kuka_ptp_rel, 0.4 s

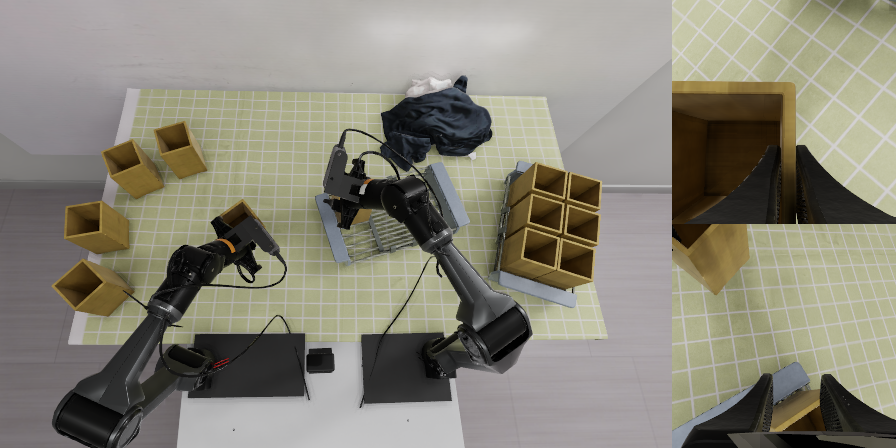R joints 30 90 -87 20 54 -57, 340 -33 260, 38 52 -76, 92 -26 28, 30. L joints -22 68 -49 -7 42 34, 271 155 173, 48 -26 -84, -76 -61 -25, 6. Camera 3 0 982, 35 -5 -94, -4 -100 4

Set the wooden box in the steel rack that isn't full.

R: PTP_REL {A1 1.05, A2 3.44, A3 -4.77, A4 4.40, A5 3.59, A6 -12.65}
R: GRIP(29.9)
L: PTP_REL {A1 -7.28, A2 3.10, A3 -2.75, A4 1.33, A5 -0.41, A6 4.31}
L: GRIP(0.0)
